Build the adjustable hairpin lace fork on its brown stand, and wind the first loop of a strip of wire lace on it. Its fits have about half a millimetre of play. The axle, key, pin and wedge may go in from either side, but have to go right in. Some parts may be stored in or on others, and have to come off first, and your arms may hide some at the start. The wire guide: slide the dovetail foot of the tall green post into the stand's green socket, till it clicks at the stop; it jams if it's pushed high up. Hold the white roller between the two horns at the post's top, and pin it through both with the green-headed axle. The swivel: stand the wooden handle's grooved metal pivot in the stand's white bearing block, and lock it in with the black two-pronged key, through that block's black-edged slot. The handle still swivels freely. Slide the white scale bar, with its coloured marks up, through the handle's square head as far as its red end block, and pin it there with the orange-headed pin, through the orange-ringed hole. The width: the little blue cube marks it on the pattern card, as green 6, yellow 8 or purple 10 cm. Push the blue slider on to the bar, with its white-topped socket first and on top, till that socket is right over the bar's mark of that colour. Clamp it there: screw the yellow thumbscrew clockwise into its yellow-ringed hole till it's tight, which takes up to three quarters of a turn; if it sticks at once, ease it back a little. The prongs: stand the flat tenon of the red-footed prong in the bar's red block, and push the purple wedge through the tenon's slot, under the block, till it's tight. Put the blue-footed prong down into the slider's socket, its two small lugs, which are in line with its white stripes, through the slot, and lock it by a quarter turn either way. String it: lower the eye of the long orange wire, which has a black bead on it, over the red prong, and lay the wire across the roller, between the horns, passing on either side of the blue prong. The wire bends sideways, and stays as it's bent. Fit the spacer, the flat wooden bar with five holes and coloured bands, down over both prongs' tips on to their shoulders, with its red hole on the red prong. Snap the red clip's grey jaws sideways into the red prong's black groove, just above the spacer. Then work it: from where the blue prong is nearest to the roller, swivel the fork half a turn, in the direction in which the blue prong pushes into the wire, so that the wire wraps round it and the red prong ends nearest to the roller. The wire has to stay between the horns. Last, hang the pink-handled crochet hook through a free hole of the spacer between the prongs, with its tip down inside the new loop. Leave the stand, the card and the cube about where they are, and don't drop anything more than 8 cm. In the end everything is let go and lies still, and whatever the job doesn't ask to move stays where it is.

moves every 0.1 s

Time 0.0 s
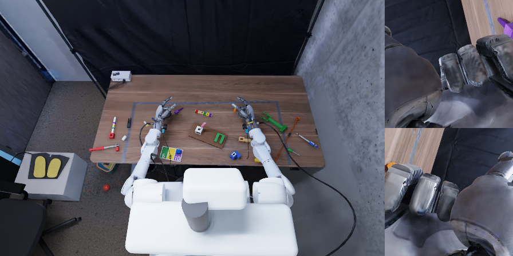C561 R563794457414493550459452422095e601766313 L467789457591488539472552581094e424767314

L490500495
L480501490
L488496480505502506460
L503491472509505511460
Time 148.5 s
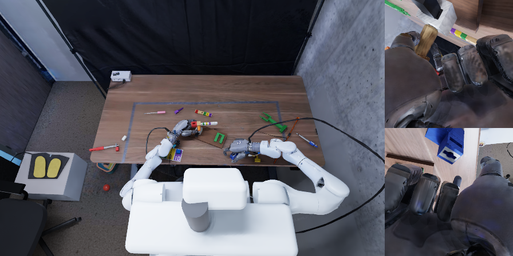C561 R551814372478597485564503423046e637728299 L504812424586550508491500600019e424767310

L502501499
L502501499
L502501499
L502501499
L502501499
L502501499
L502501499
R505507505499500500495 L502501499
R510513508499500500495 L502501499
R511513511 L502501499
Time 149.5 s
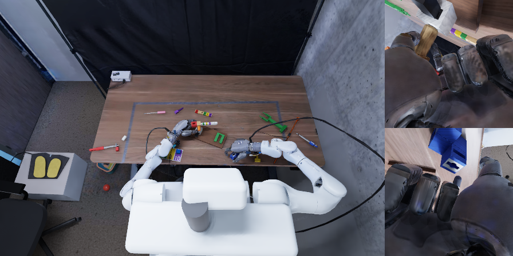C561 R554818373479596484565501424043e635732300 L504812424586550508491500600019e424767310

R508509510e493517500 L502501499
R506507508e493516499 L502501499
R506505508 L502501499
R506504507 L502501499
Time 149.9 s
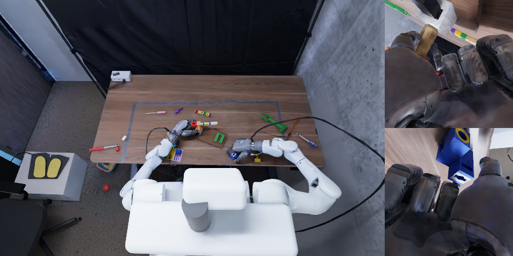C561 R557821376479596484564501423043e633736301 L504812424586550508491500600019e424767310

R503502505 L502501499
R502502504 L502501499
R502503504 L502501499
R503504505 L502501499
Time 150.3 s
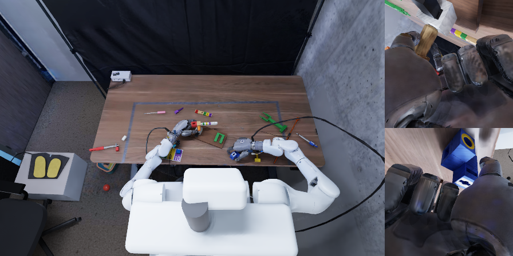C561 R558822377479596484564501423043e633737302 L504812424586550508491500600019e424767310

R503504504 L502501499
R501502503500500500460 L502501499
R500500502500500500460 L502501499
R499499501500500500479 L502501499
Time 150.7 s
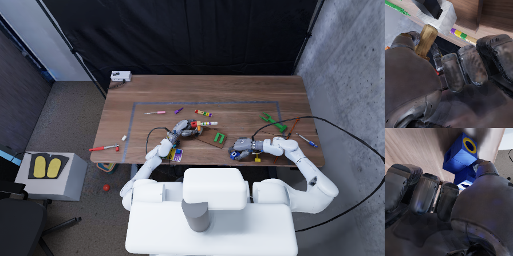C561 R559823378479596484564501423025e632738302 L504812424586550508491500600019e424767310

R499499500500500500479 L502501499
R499499500500500500479 L502501499
Re498504497 L502501499
Re498504497 L502501499
L502501499
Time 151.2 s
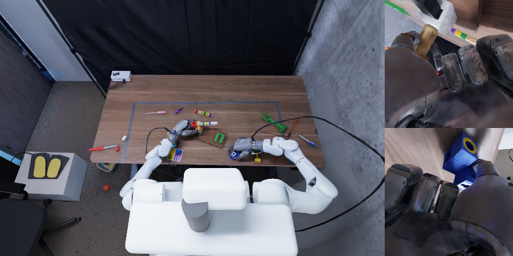C561 R558823378479596484564501423025e632739302 L504812424586550508491500600019e424767310

L502501499
L502501499
L502501499
L502501499
L502501499
L502501499
R500487502501502500490 L502501499
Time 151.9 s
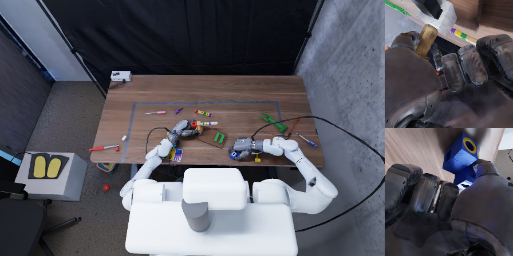C561 R559823378479596484564501423025e632739302 L504812424586550508491500600019e424767310

R499474504501504500490 L502501499
R495466516501509500490 L502501499
R491467526501514500490 L502501499
R489473529501514500490e498504492 L502501499
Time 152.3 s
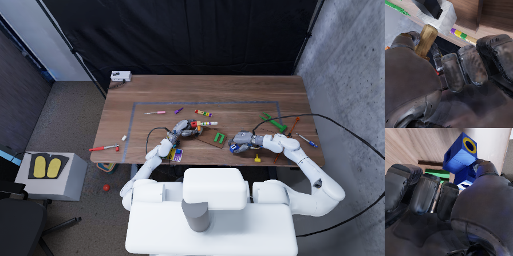C561 R557811385477597488553502415025e635733298 L504812424586550508491500600019e424767310

R489479528501512500490e494513495 L502501499
R489483525501510501490 L502501499
R490484528501510501490 L502501499
R489484532501512501490 L502501499
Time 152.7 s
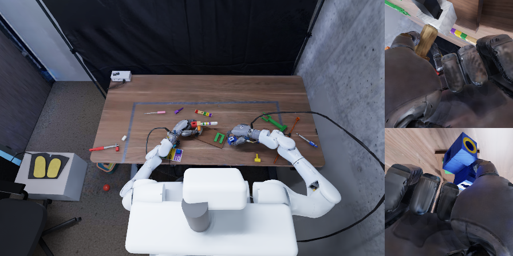C561 R554805395476597492539502408025e633738297 L504812424586550508491500600019e424767310

R488486528501510501490 L502501499
R487488528501510501490 L502501499
R487489532501512500490 L502501499
R487489529501510500490 L502501499
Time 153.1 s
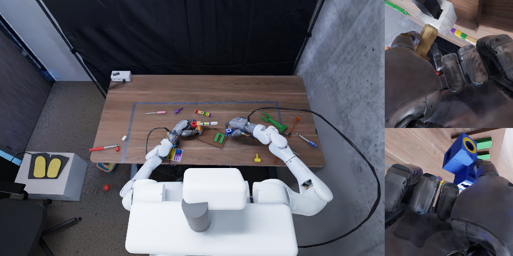C561 R550801409475597498520503402025e628745301 L504812424586550508491500600019e424767310

R486491527501509501490 L502501499
R488494528501509501490 L502501499
R488495524501508501490 L502501499
R490496519501506500490 L502501499
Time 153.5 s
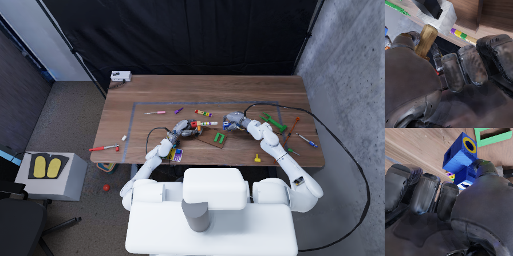C561 R546799419474597502508504400025e623751306 L504812424586550508491500600019e424767310

R489498513500504500490 L502501499
R488500510500503501490 L502501499
R489501508501503501490 L502501499
R492501506500503500490 L502501499
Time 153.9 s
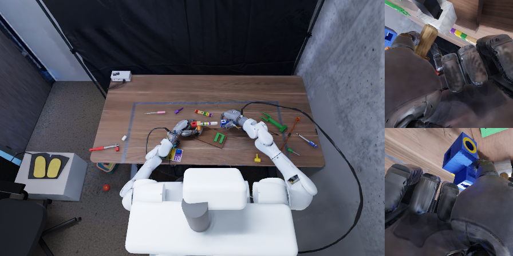C561 R543800423474597503503504400025e619754309 L504812424586550508491500600019e424767310

R492500505 L502501499
R492499506501502500490 L502501499
R494500506 L502501499
R493501504500502501490 L502501499
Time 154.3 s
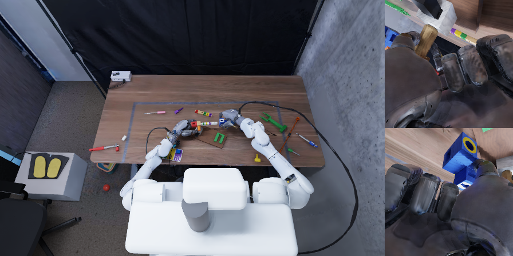C561 R540800425474597504500504400025e617756311 L504812424586550508491500600019e424767310

R495500504 L502501499
R498499502 L502501499
L502501499
L502501499
L502501499
L502501499
L502501499
L502501499
L502501499
R497500499 L502501499
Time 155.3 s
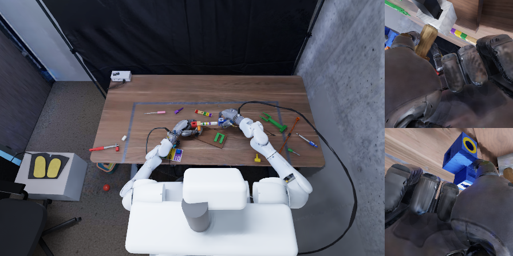C561 R540800426474596505499504400025e616756312 L504812424586550508491500600019e424767310

R494500498 L502501499
R495500498 L502501499
R497500499 L502501499
L502501499
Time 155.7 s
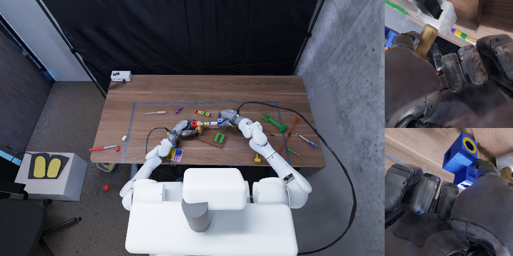C561 R538800425474596505499504400025e615757312 L504812424586550508491500600019e424767310

L502501499
L502501499
L502501499
L502501499
L502501499
R499500500501500499490 L502501499
R498500500 L502501499
R495499499 L502501499
R495499500 L502501499
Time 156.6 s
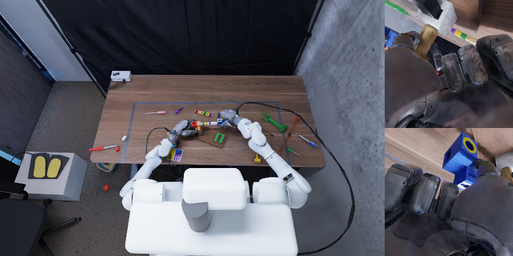C561 R537800425474597505499505400025e615757312 L504812424586550508491500600019e424767310

R495500500 L502501499
R495500499 L502501499
R495500499 L502501499
R494499499 L502501499
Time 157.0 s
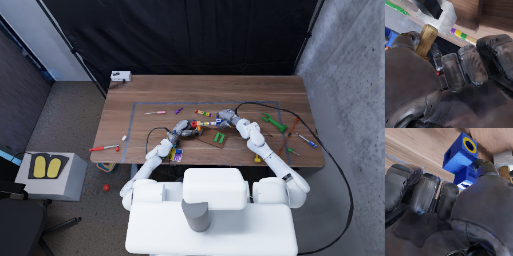C561 R536800425474597505499505400025e614758312 L504812424586550508491500600019e424767310

R496499500 L502501499
L502501499
L502501499
L502501499
L502501499
L502501499
L502501499
L502501499
R498500500 L502501499
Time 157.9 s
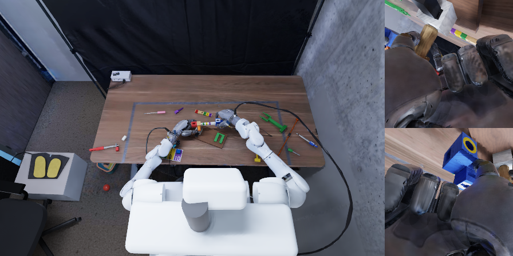C561 R535800425475597505499505400025e613758313 L504812424586550508491500600019e424767310

R495500499 L502501499
R493500499 L502501499
R492500499 L502501499
R494500500 L502501499
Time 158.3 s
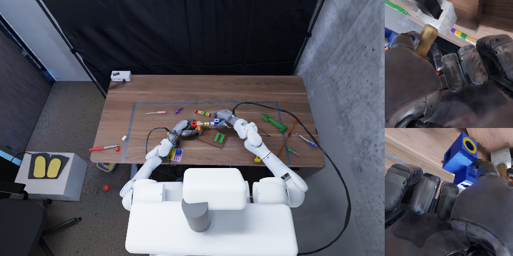C561 R532800425475597505499505400025e612759313 L504812424586550508491500600019e424767310

R493500499 L502501499
R493500499 L502501499
R493500499 L502501499
R493500500 L502501499
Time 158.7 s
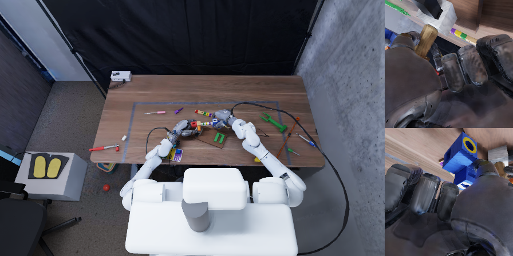C561 R530800425475597505499505400025e611760314 L504812424586550508491500600019e424767310

R493500500 L502501499
R494500499 L502501499
R494501499 L502501499
R493500499 L502501499
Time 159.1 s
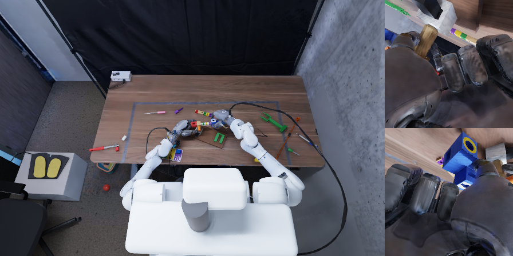C561 R527800425475597506499505400025e609760315 L504812424586550508491500600019e424767310

R494500499 L502501499
R494500500 L502501499
R493500500 L502501499
R494500499 L502501499
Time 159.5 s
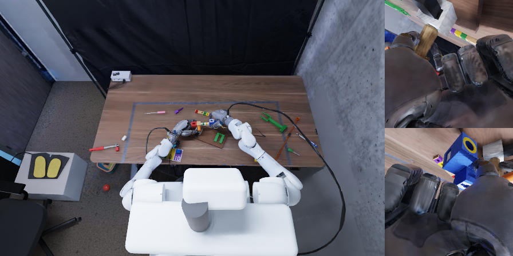C561 R525800424475597506499505400025e608761316 L504812424586550508491500600019e424767310

R494501499 L502501499
R493500500 L502501499
R493500499 L502501499
R497501500 L502501499
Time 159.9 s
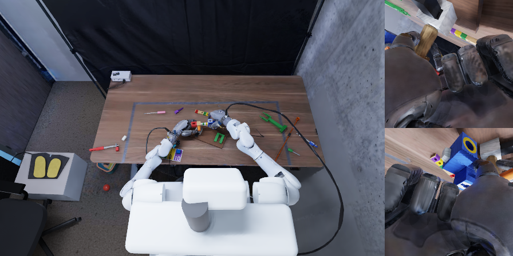C561 R523800424475597506499505400025e607762316 L504812424586550508491500600019e424767310

L502501499
L502501499
L502501499
L502501499
L502501499
L502501499
L502501499
R500500500500500500520 L502501499500500501519
R500500500500500500520 L502501499500500501519
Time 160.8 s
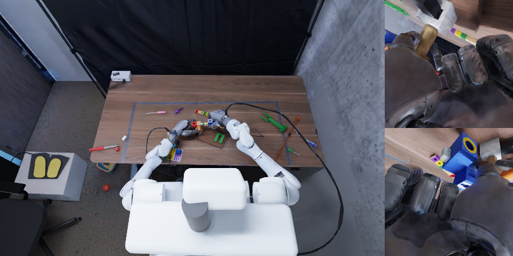C561 R523800424475597505499505400030e606762317 L505812423586551507491501600025e423767310

R491491499500500500516 L489501498500500500515
R481483499 L476496500
R484471503502501499515 L465493501502501501511
R494465507504503498515 L462491503504503504510
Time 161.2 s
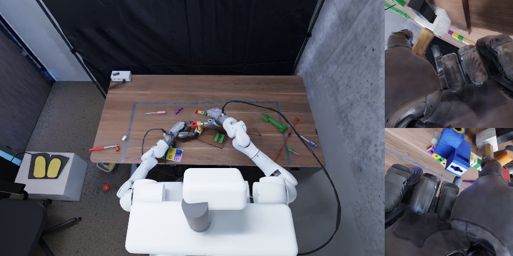C561 R518795424476597506498505400045e603762320 L499813421586551505494501600038e421766309

R499470508505503498507 L468490505504502504505
R506473506507504496500 L473486508506505505500
R516473506509506492500 L477483506509509507500
R513479504507504494500 L480484510508506506500
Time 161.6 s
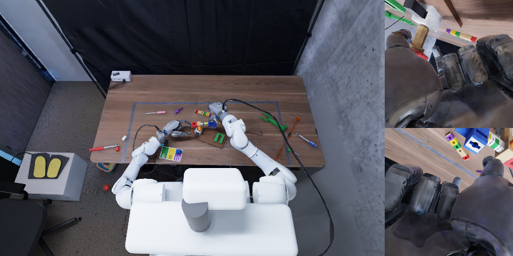C561 R522781428484597519491517402051e603761323 L488810420582558500505493600042e415761313

R514481503507503494500 L482481511508506507500
R523480503509505491500 L484479506509509508500
R519482503507504493500 L485479508508507506500
R521484500507502492500 L485476510508507507500
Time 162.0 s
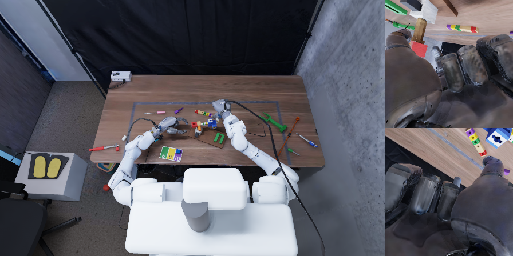C561 R529775430494596528489528405051e605760323 L484805420576565497515486598042e412757319

R531481501510503489500 L487473506509510509500
R534481498511503487500 L489467508511511509500
R533486495509502488500 L491466510511510509500
R523493495505500491500 L495474509508507506500
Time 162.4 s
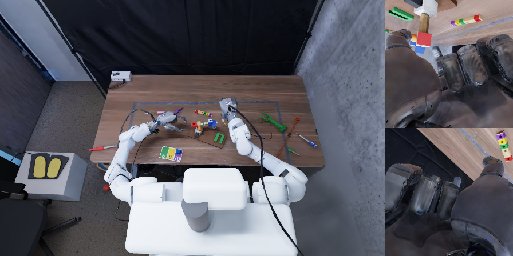C561 R542767430512590542492544410052e614755319 L480797420566575494534478592042e408751326

R525494494506499491500 L499473507508508506500
R531491493508499489500 L502473505509510508500
R526495493505500491500 L502474507509507506500
R526497491505499490500 L506472507509507505500
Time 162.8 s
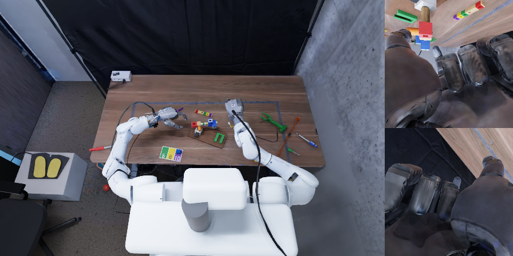C561 R553764427523583551499552415052e622749314 L481791420557582493547474585042e407746330

R531496489507497488500 L509472504509510507500
R526499490505498490500 L508474505508508505500
R525502488504497490500 L510473507509508505500
R530502485505495488500e527456479 L514476503509510508500
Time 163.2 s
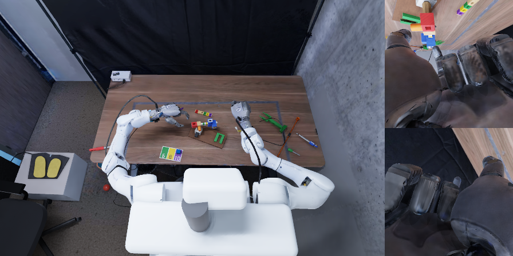C561 R563762424532574559512559420052e632737306 L484785419547588494560473576042e407742335

R525503488503497490500 L513476504508508505500
R523506485503496490500 L517475505509509504500
R527507482505494488500 L519478503509511507500e503482520
R522509485502496490500 L518478504508508505500e501483516
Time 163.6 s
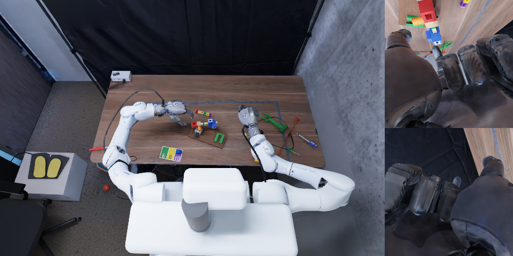C561 R573763418538565566526561425052e639719300 L490780419538592497571473564042e409738341

R519513483501495490500 L517477505509508505500
R524511480503492488500 L518481504509510507500
R524511482502493489500e500502447 L518482503507508505500
R531515476502491486500e497510429 L522480504508509504500
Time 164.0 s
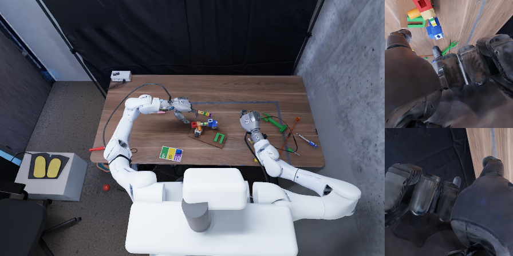C561 R576766414538558572539560430052e639717290 L495777419529596501581475554042e411733347

R540519472502491483500e494507424 L524484502510511507500
R535517479500496488500 L522483502507509504500e507484516
R526516482500495491500 L523482502508509504500e508481517
R519514480502490489500 L523487503510511508500
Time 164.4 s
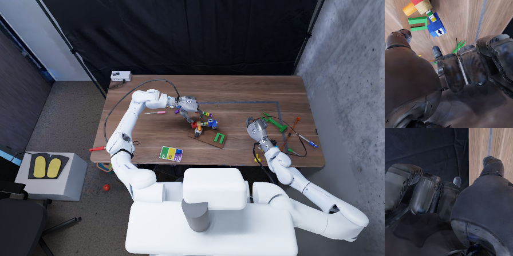C561 R586771405538549578557554438052e638718270 L501775419519598507589480540042e415729353

R518516484499494491500 L520485503507508505500
R516516483499493491500 L525485502507509504500
R514517479500489489500e496493480 L526491503509511507500
R515517484499494492500 L523490501507509504500e512482515
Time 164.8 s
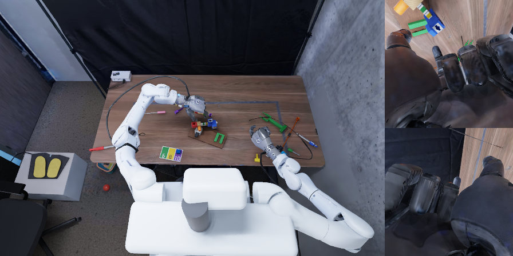C561 R592778398535545582571545445052e636715262 L509774419511598514595485527042e421724359

R513516485498493492500 L525489501507509504500e513479515
R510518480499488490500 L523495504510511508500
R515527475497487488500 L531499503510513508500
R514528475496487488500 L537502502509513506500
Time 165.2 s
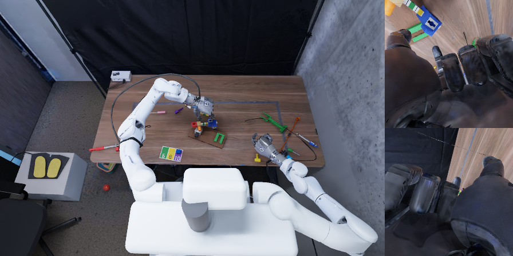C561 R595786390526542587585533458052e636712259 L516777420502597524599495512042e429719365

R511527476496487488500 L528513504505508503500e523487512
R509527477496487489500 L519521506502503499500e514491507
R505529478495486489500 L505514508
R504529479495485489500 L503501503
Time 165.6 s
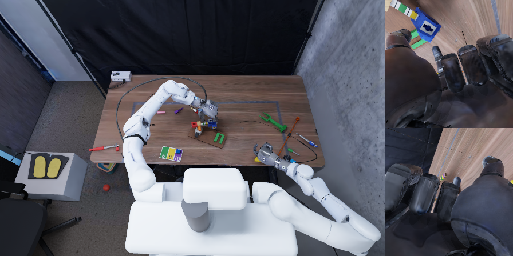C561 R597797380515544588595517475052e637709260 L521785421500596527600497508042e434717367

R502526481494486491500 L507491501
R501523485495489492500 L506492501e499488503
R500517489496491494500 L505493501e498486503
R499515492497494496500 L501493503
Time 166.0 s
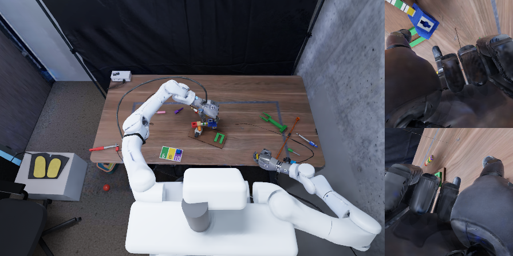C561 R597806375507549587599506489052e638708264 L522784421501596527600496507042e434715368

R499514496499497498500 L501494503
R498512496e499508501 L502497500
R499510497499499499500e498508499
R499508498 Le498488502
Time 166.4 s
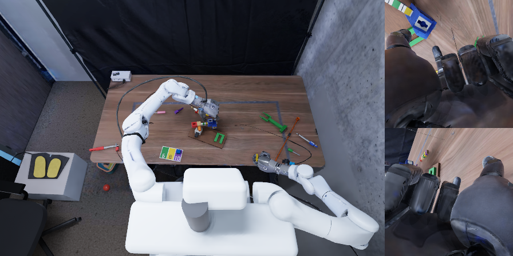C561 R597810373506550587600504491052e638709265 L523783421503596527600495507042e433714368

R499506499 Le498487503
R499507498500499499500 L497500502
R499507499 L500499502
R499505500500499499500
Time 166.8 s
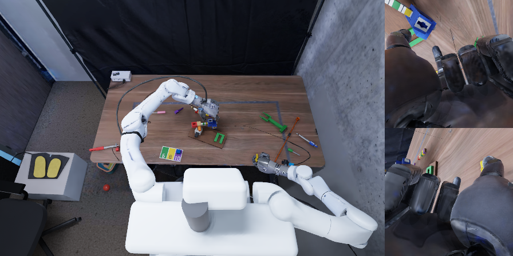C561 R597813372505550586600503492052e638710266 L522783422502596528600496507042e433711368

R499502500
Re499505497
Re499505497
hold
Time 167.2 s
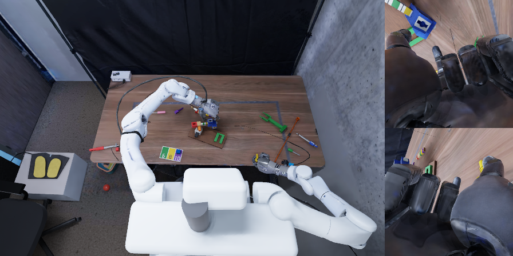C561 R597813372505550586600503492052e638712266 L522783422502596527600496507042e433711369

hold
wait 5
R500511499500499501495 L500509504500498501500
R499519499499499501495 L500517508500496502500
R500519498 L500518506499496502500
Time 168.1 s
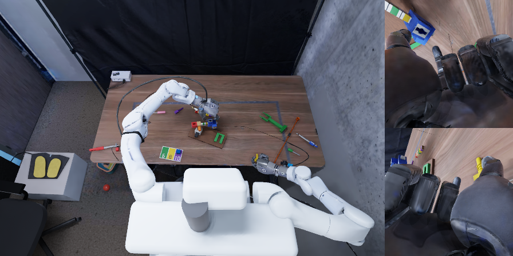C561 R597817372504550586600504493050e638713268 L522786424500596528599497511042e434712369

R499515499e498513502 L502517502499498502500
R499513499e497515499 L502515502500498501500
R500512499500499500500 L502514501500498501500
R500508500 L501511500e502500501
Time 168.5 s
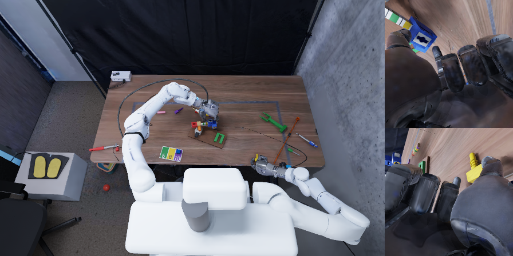C561 R596822372504551586600504494049e637717269 L522791426498596528599498514042e435714369

R500507500 L501509499e503498501
R499506500e497511496 L501507499
R500507500e496512495 L501506500
R500506501 L501507499
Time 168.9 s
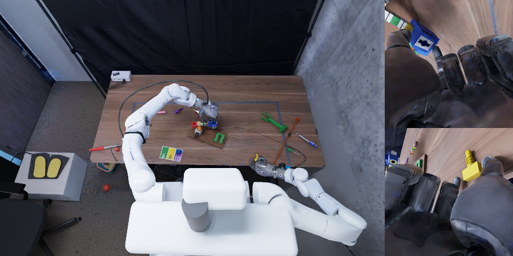C561 R596824371503551586600503494049e637720268 L522793426497596528599498515042e436713369

R500504501500500500492 L501505498
R500504500500500500492 L501503498
R500502500500500500460 L501502498500500500460
R501501500500500500461 L501502498500500500460
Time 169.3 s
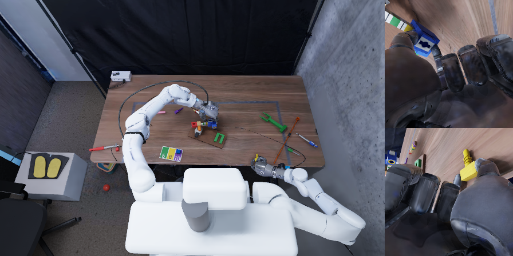C561 R596826372503551586600504494030e636721269 L522794426497596528599498515025e436714369

R501500500500500500473 L501502498499500500478
R501500500500500500473 L500502499499500500478
R500500500500500500473 L501501499500501501478
L501502499
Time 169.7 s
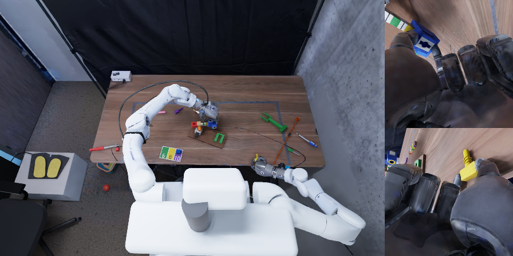C561 R596826372503551586600504494030e636721268 L523794426497596527599499515025e436714369

L501502499
Re498505496 L500502499
Re498505496 L499502499
L499502499
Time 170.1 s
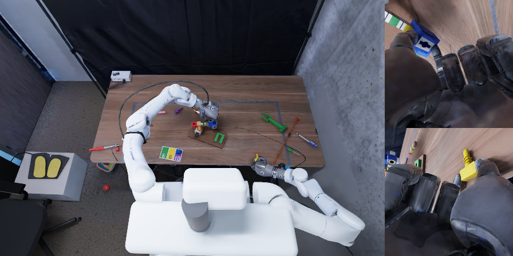C561 R596826372503551586600504494030e636722268 L523794426497596528599499514025e436714369

L499502499
L499502499
L499502499
L499502499
L499502499
L499502499
R499489501501500499490 L498502504500492500490
R498478502501499497490 L497502509500484500490
R492474508504496491490 L494502511500480499490
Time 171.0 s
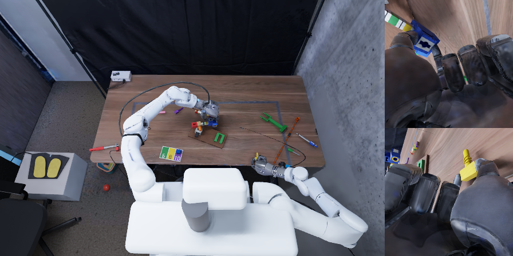C561 R596821373504549587600499496030e636719266 L523794428493596527596499528025e432717367

R487476512506494485490 L493502510499481499490
R479479514506493484490 L492503509499481500490
R476481516507493484490 L491503509500481500490
R475484517507493485490 L491502508500481500490
